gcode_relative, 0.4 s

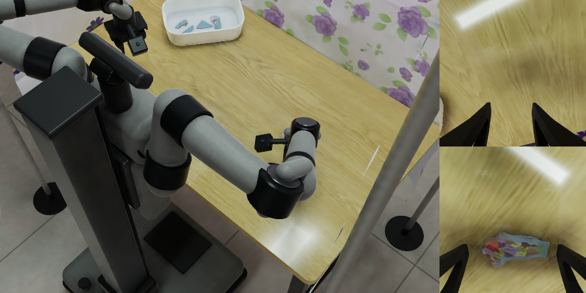R 335 -280 16, -1 -1 -100, 83 56 -1, 86. L 264 257 139, 0 0 -100, -93 37 0, 40. Base. Camera -360 -638 1260, 41 37 -84, 67 -74 0

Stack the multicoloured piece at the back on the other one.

T1 G91 G1 X2.6 Y-0.9 Z-5.5 A0.1 B-0.5 C0.1 S79.8
T2 G91 G1 X0.0 Y0.0 Z0.0 A0.0 B0.0 C0.0 S40.7
